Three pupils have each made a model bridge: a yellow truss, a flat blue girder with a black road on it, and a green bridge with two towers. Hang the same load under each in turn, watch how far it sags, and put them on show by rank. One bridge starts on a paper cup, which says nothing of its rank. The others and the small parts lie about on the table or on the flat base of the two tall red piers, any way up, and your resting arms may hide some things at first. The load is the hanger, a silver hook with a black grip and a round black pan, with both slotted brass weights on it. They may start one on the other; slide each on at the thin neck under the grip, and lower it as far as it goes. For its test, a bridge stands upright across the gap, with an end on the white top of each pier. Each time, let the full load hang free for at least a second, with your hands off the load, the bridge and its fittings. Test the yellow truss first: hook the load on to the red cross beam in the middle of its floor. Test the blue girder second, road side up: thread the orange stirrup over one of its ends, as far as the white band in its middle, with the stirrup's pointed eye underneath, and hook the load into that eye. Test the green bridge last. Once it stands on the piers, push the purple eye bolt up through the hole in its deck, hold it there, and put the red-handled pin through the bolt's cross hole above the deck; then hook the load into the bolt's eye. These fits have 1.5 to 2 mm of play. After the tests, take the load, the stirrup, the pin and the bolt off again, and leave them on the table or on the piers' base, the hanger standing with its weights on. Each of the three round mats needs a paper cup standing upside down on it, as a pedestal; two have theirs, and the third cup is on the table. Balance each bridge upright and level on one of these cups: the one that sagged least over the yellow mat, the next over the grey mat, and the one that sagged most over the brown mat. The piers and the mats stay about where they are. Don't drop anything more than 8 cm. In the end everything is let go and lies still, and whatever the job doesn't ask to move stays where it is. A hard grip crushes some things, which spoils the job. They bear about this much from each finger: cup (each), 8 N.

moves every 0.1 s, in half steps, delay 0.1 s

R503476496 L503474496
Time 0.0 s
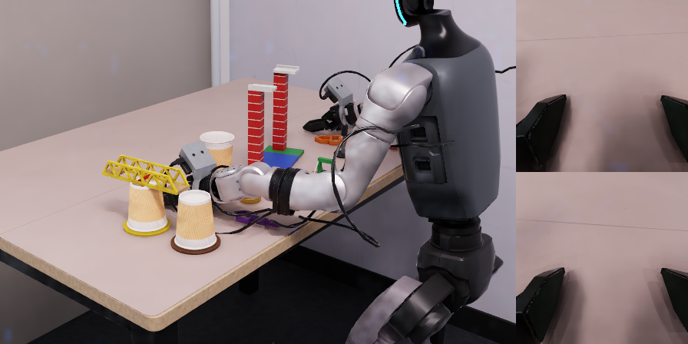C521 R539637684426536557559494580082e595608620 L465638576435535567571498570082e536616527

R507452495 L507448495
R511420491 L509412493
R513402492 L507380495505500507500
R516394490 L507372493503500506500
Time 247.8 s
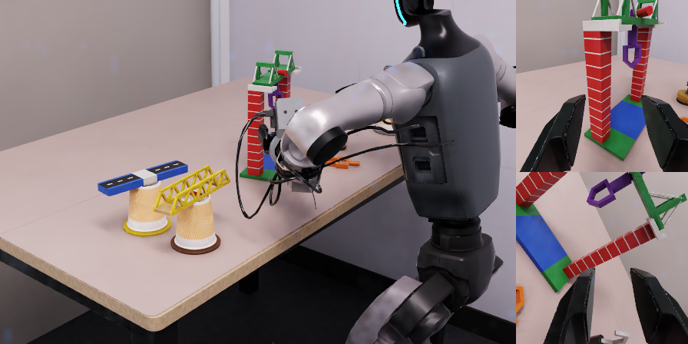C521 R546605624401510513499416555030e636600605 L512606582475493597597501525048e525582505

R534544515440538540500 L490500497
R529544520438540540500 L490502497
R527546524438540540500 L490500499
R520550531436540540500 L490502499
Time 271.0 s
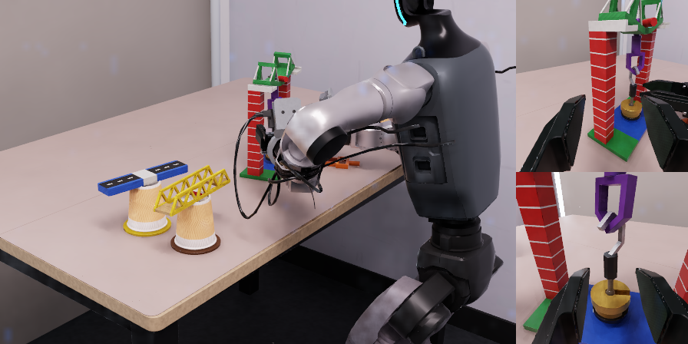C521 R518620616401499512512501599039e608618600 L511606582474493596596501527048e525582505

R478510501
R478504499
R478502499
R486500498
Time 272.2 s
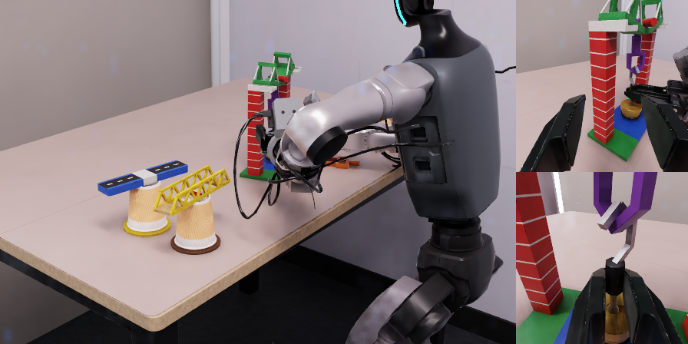C521 R511622617401501512512501599013e601619602 L511606582474493596596501527048e525582505

R497496495502498500488
R496496497
R498496498
hold
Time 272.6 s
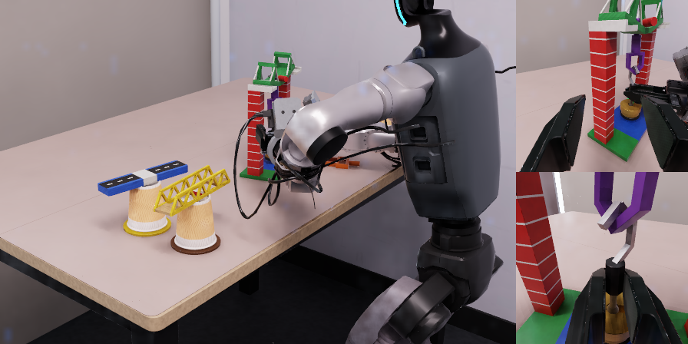C521 R510622616401500511511500599013e601619602 L511606582474493596596501527048e525582505

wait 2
R500490500500498500490
R500482500498496500490
R500478500498494500490
R500476500496494499490
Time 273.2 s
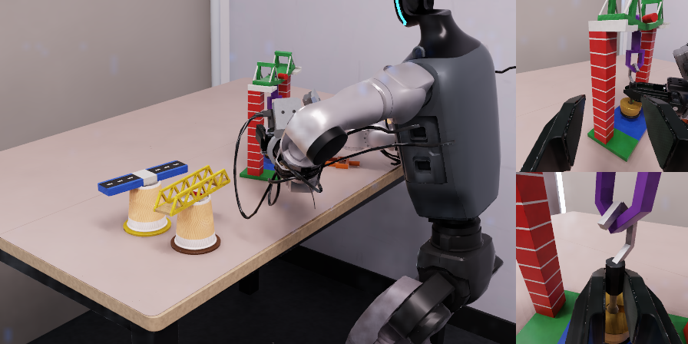C521 R510621616400501509509499600013e601618602 L511606582474493596596501527048e525582505

R502474502
R502472502498496502490
R500478502
R499482504
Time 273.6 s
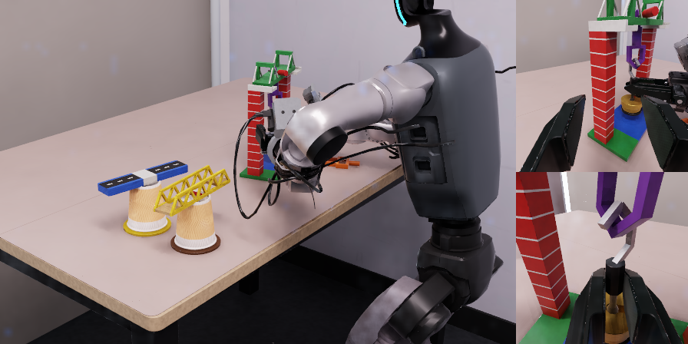C521 R511619616400503507507500600013e601618604 L511606582474493596596501527048e525582505

R499486504
R499486504
R499488504
R499488504
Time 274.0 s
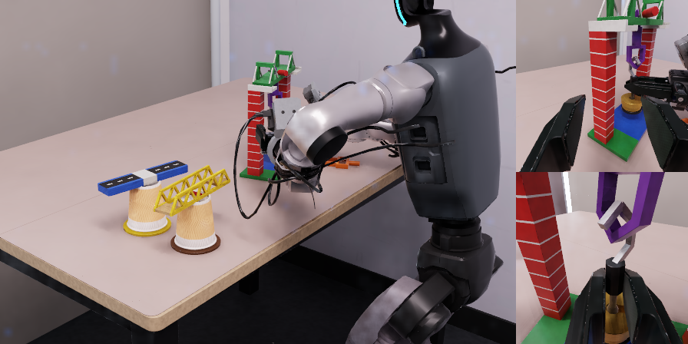C521 R511618615400503506506500600013e601618604 L511606582474493596596501527048e525582505

R499490504
R500492502
R500496502
hold
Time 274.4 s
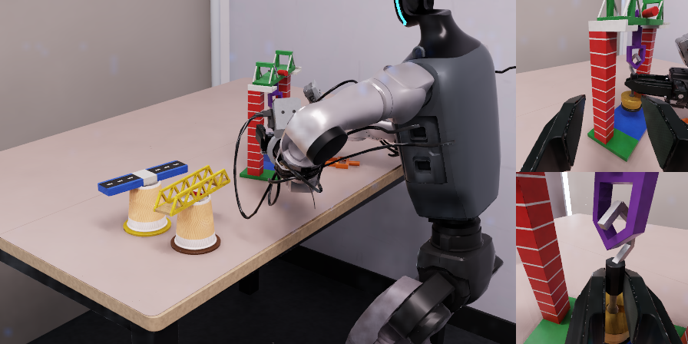C521 R511617616400501506506500600013e601618604 L511606582474493596596501527048e525582505

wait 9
R497498504
R493496505500500498490
R488498511
R488504516
R492506513
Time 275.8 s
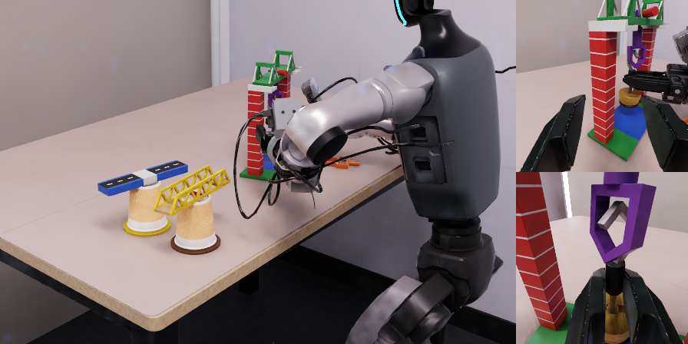C521 R509615617400501506506500600013e600617605 L511606582474493596596501527048e525582505

R492504513
R490500513
R490500515
R490502513
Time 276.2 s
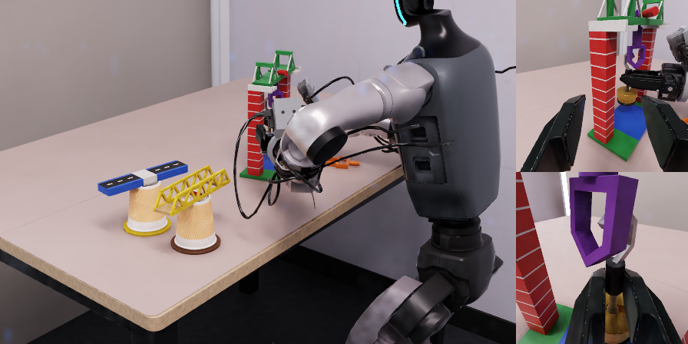C521 R507616619400502506506500600013e598617606 L511606582474493596596501527048e525582505

R490502513
R490500513
R493500507
R497500504
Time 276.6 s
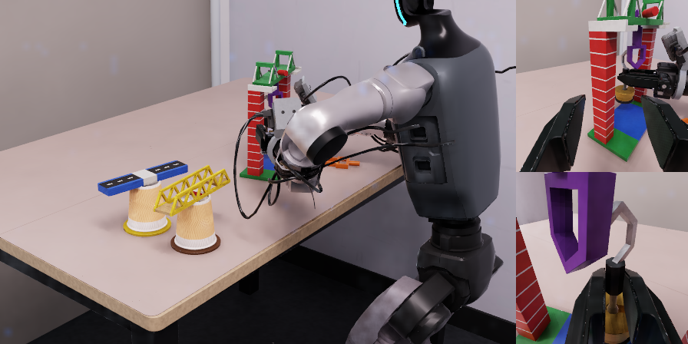C521 R506616622400502506506500600013e596616607 L511606582474493596596501527048e525582505

hold
hold
hold
R517500508
R534502515
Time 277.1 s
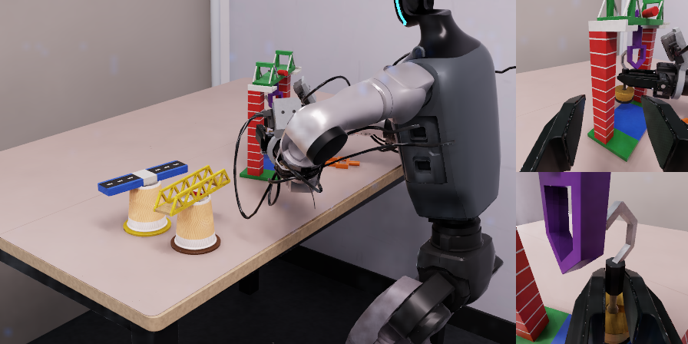C521 R506616622400502506506500600013e597616607 L511606582474493596596501527048e525582505

R551502513
R554500505
R553496495
R554496491
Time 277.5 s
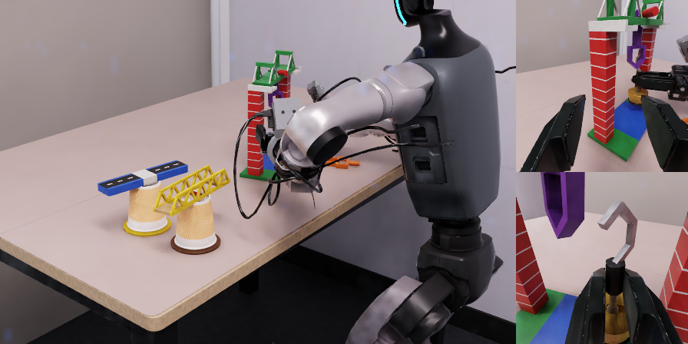C521 R514618624400503506506501600013e604616607 L511606582474493596596501527048e525582505

R555494494
R557492498
R559484524500504502490
R562476547500508502490
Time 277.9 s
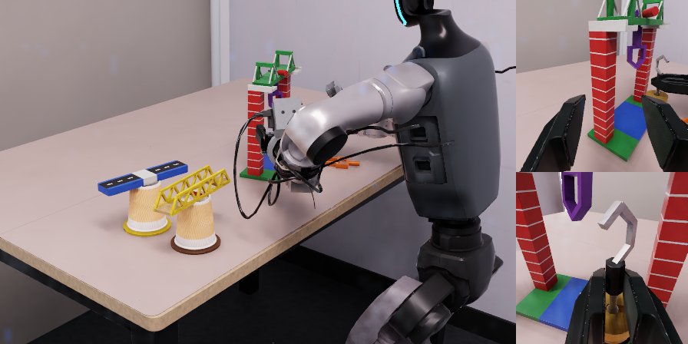C521 R524618623400503506506501600013e613616605 L511606582474493596596501527048e525582505

R555484580500514502490
R547496597500518502490
R533520612500522500490
R526536619500526498490
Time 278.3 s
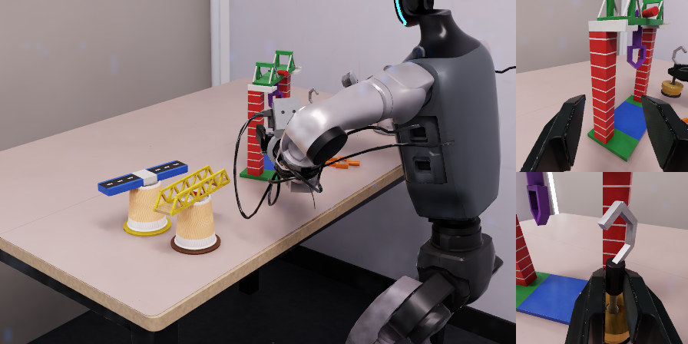C521 R532616636401501513513501599013e617613607 L511606582474493596596501527048e525582505

R518540603500524500490
R516540585498522500490
R513538550498514498490
R510534528501508496490
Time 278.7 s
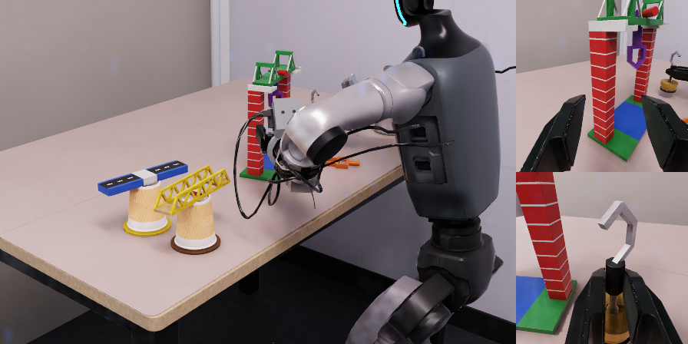C521 R534621651403500525525502597013e613614610 L511606582474493596596501527048e525582505

R509530511
R507526507
R505518505
R503510505
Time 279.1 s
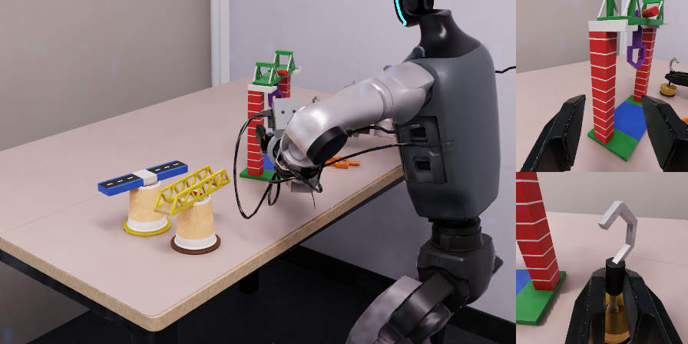C521 R535625653404500527527503596013e611614609 L511606582474493596596501527048e525582505

R504506503502500498528
R504504503500500498528
R504508503500500498522
R506516503497502494505
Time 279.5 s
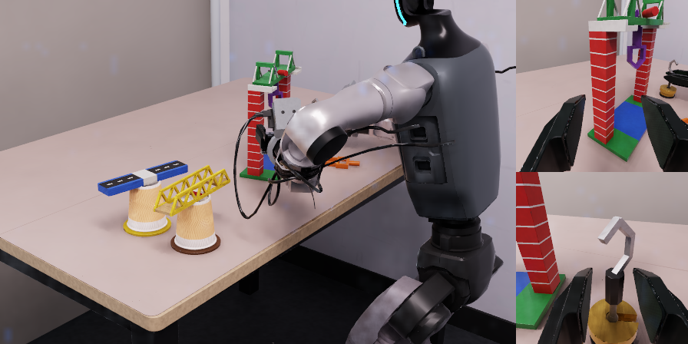C521 R534624654404498527527501596036e610614610 L511606582474493596596501527048e525582505

R506514503
R504508501
R504504501
hold
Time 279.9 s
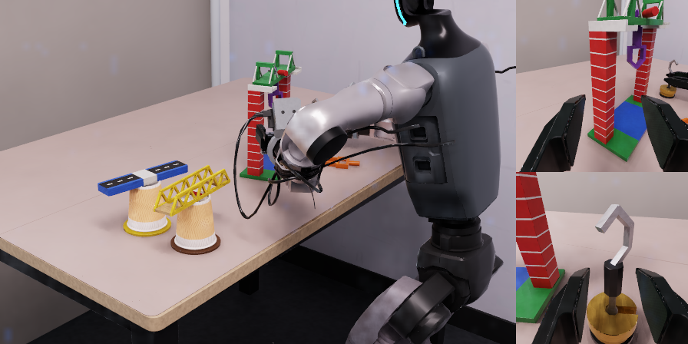C521 R535626654404501527527502596039e610614609 L511606582474493596596501527048e525582505

hold
hold
hold
R517500496 L516504516504498503500
R532500490 L530508532509494505500
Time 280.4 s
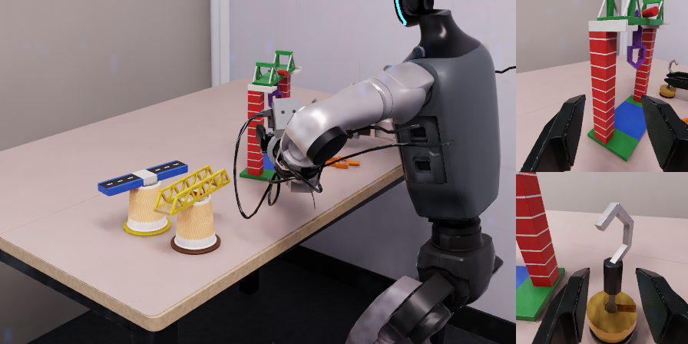C521 R536626654404501527527502596039e611614609 L511606582473493596596501527048e525584506

R542496488 L550504560515486508500
R542490488501498504500 L557498572517476510500
R540484485505496505500 L549490580517470510500
R537480483508494503500 L534486577514464512500
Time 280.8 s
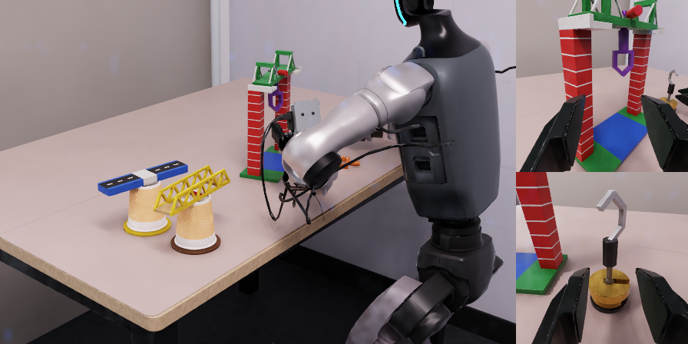C521 R543627652404503527527501596039e617614607 L519607593463484592593499537048e524596513

R529458464527482498500 L510486570511464510500
R524440445542472492500 L497490564507466509500
R514426431558460488496 L483496546503474506500
R504424426564456487500 L483496536501480504500
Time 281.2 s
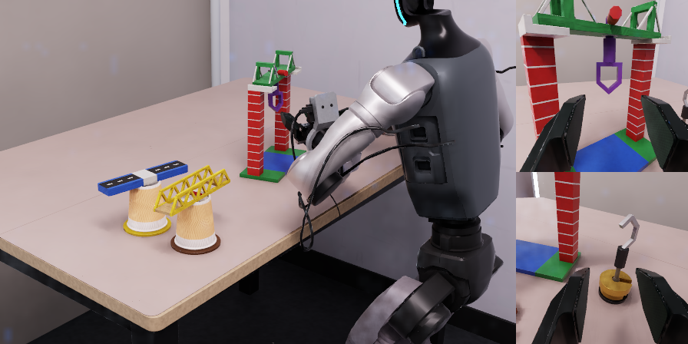C521 R549621645401503516515483597038e625610606 L521606605447477581584498554048e527608527

R496426429568454487494 L485496518501488504500
R489430432569454485500 L495496509
R480434439569454485495 L498496502
R475438446567456485500 L504492503
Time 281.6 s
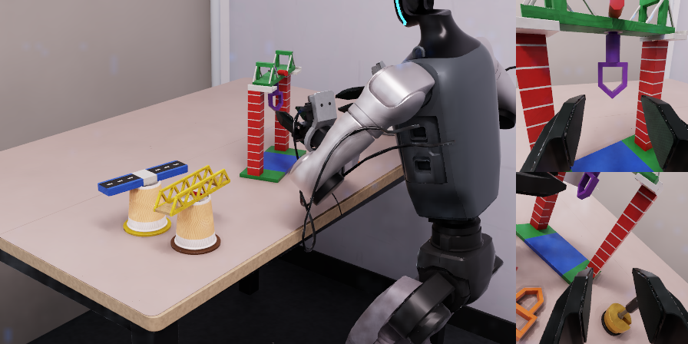C521 R548610634401510493488450586033e630603610 L519606608442476578580500560048e528610531

R466440453567456485495 L504492503
R464442457565458483500 L504492503
R457446462565458483495 L504492503
R455452463563458481500 L504494503
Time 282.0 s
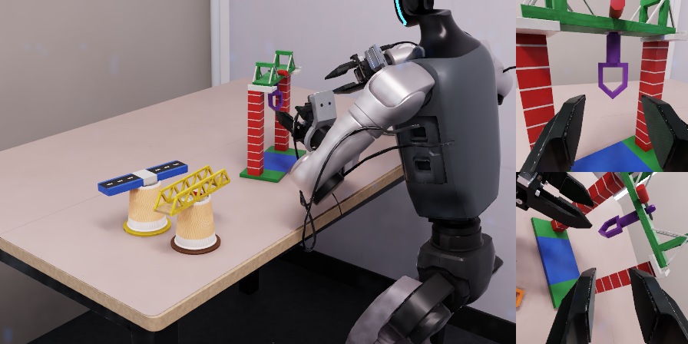C521 R542598624408526472463422549028e627594621 L519606608441476577580500561048e528610531

R448456470562458478500 L504496503
R446460478560460476500
R447470489556466475500
R450478495554470477500
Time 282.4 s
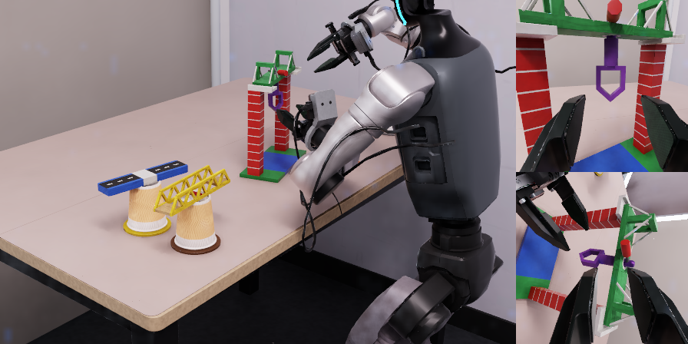C521 R531584615423550461448415494025e608582633 L519605609442475577580500560048e528610532

R461488503541478479500
R471492508530486484500
R484498512514494490500
R492498511
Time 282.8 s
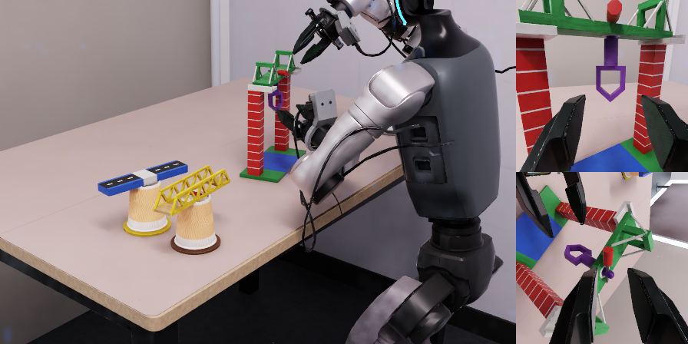C521 R525581613434567465443426465025e593576635 L519605609442475577580500560048e528610532

R497498508
R497494504
R497492504
R495492505
R497492504
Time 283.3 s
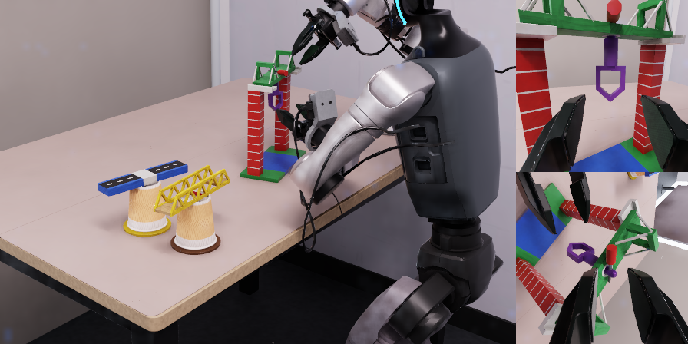C521 R524582614436568465442427464025e592575635 L519605609442475577580500560048e528610532

R498494502
R500494500
R498496502
R500496500
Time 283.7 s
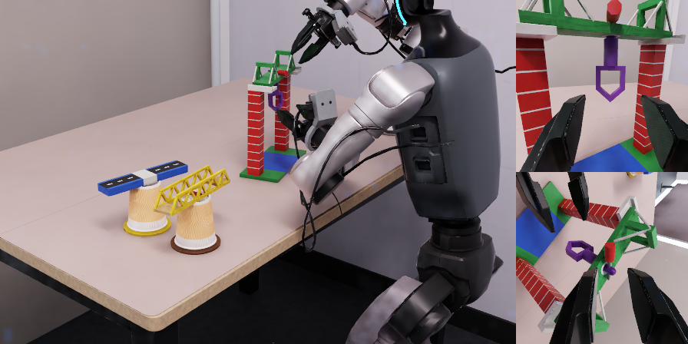C521 R524582614435568466442427464025e592575635 L519605609442475577580500560048e528610532

hold
hold
hold
L490494511
L483490520
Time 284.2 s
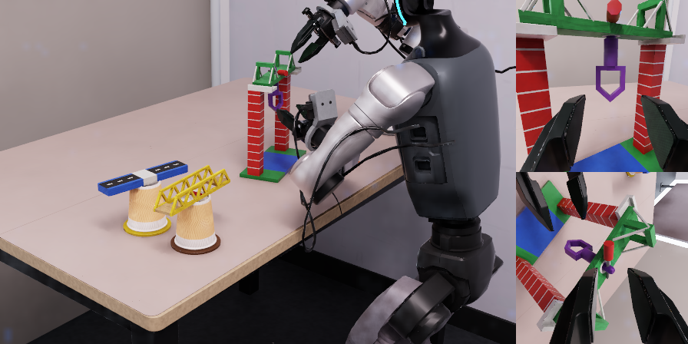C521 R524581615435568466442427464025e592575635 L519605609442475577580500560048e528610532

L481494518
L482500516
L482498516
L482498514
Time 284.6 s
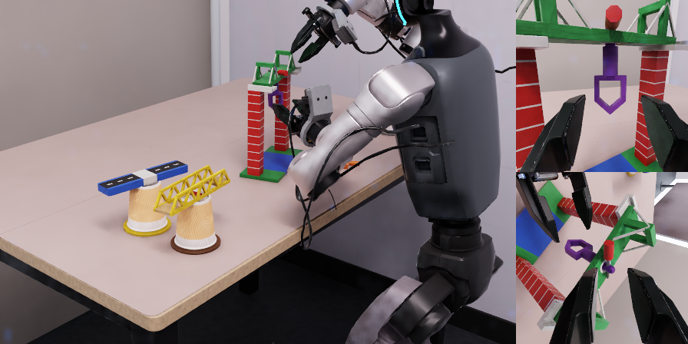C521 R524581615435568466442427465025e592575635 L517603612442474577580501560048e527610534

L484498512
L484500512
L486498512
L486500510
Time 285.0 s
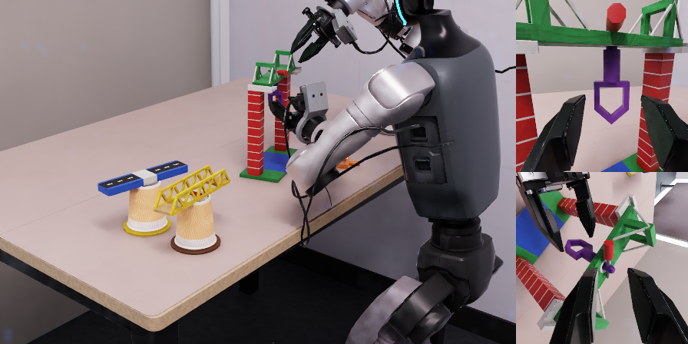C521 R524581615435568466442427465025e592575635 L515602614442474577580501560048e526609536

L486498510
L486498510
L489498507498498498472
L494500501498498498472
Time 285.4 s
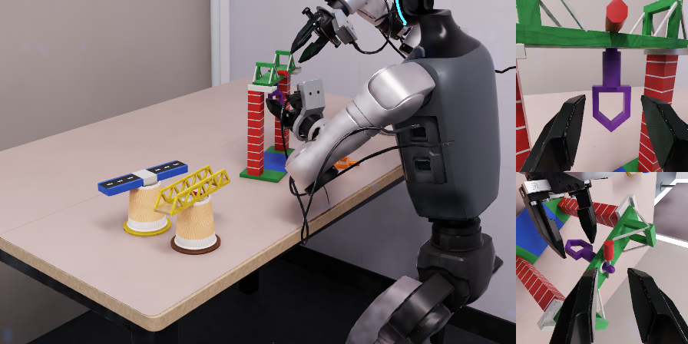C521 R524581615435568466442427464025e592575635 L514602616442474578580501560042e526609537

L494502499498500500483
L496500499500500498490
L496500499500500498490
L496500499500498498490
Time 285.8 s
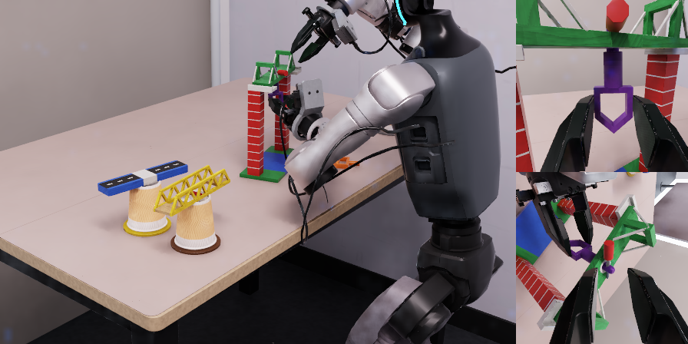C521 R524581615435568466442427464025e592575635 L514602617442475578580501560031e526608538

hold
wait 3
L500498500
L500496500
hold
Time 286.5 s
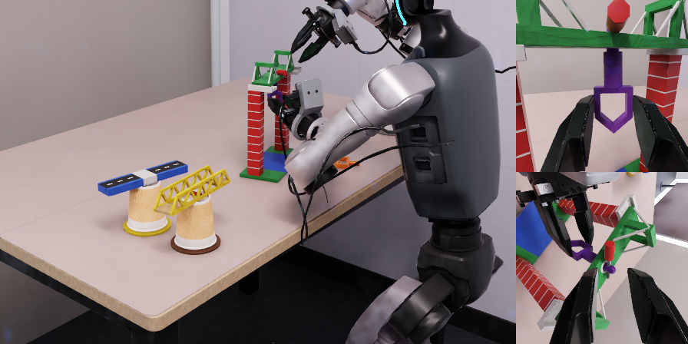C521 R524581615435568466442427464025e592575635 L513602616442475577580501560031e526608538

hold
hold
hold
R488512496
R479522493
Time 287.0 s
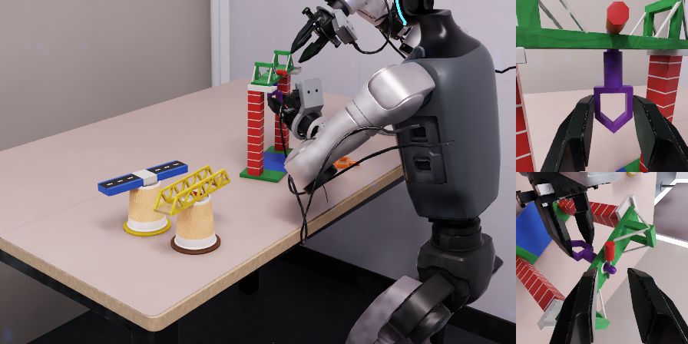C521 R524581614435568466442426464025e591575635 L513602616442475577580500560031e526608538

R478522495500502498500
R480524497
R482522498
R482520496
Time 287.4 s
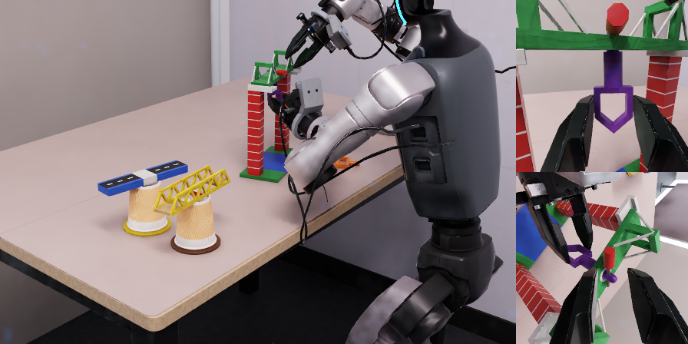C521 R521584613435568465442427465025e590576634 L513602616442475577580500560031e526608538

R484518496
R486518496
R488514496
R490514497
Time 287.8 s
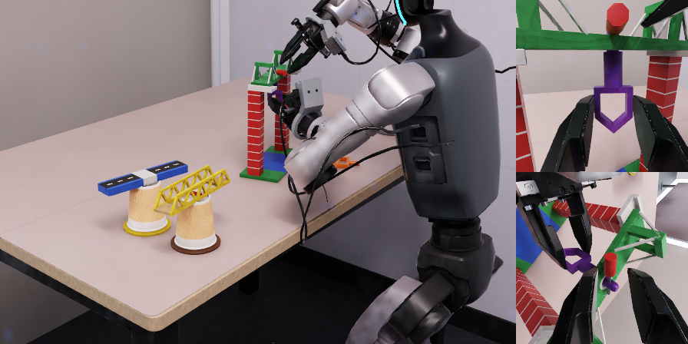C521 R518586612435568466442427465025e588578634 L513602616442475577580500560031e526608538

R488516496
R491514495
R494512497500500498475
R496508499500500498475
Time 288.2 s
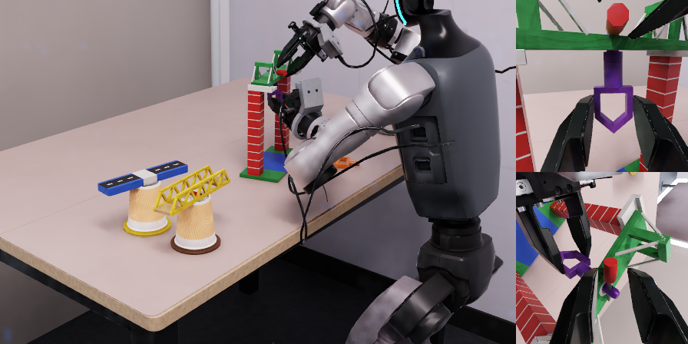C521 R517588611435568466442427465019e587578633 L513602616442475577580500560031e526608538

R498506500500500498487
R498506500500500498491
R498506500502500498491
R498504500502500498491
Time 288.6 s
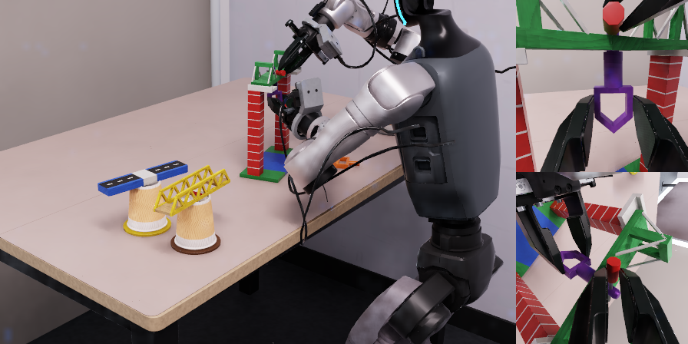C521 R517588612435568466441427465010e586579633 L513602616441476577580500560031e526608538

R500504500
hold
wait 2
R507502491
R512500484
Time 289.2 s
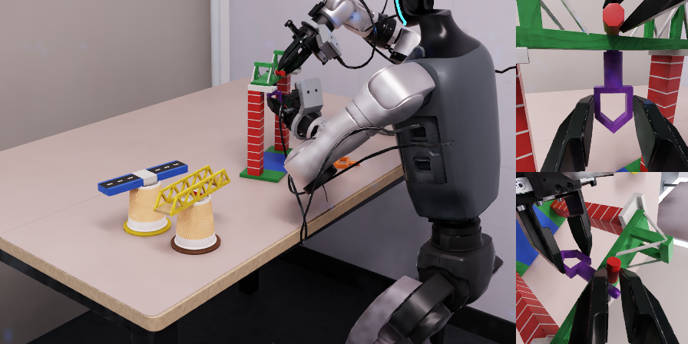C521 R516588611435568467441427465010e586578633 L513602616441476577579500561031e526608538

R517500478
R517498476
R514500484
R512498484
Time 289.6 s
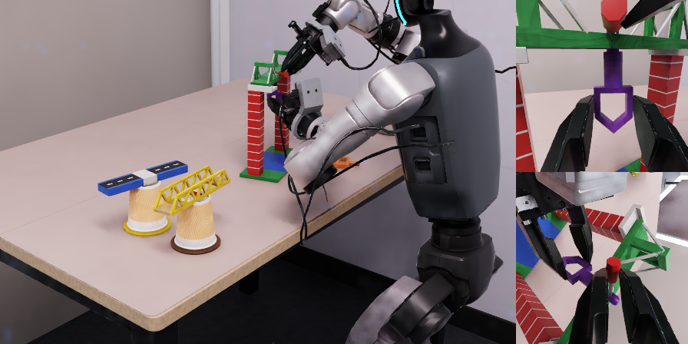C521 R518588609435569468441428464010e587579633 L513602616441476577579500561031e526608538

R512498484
R512498484
R514498484
R514498484
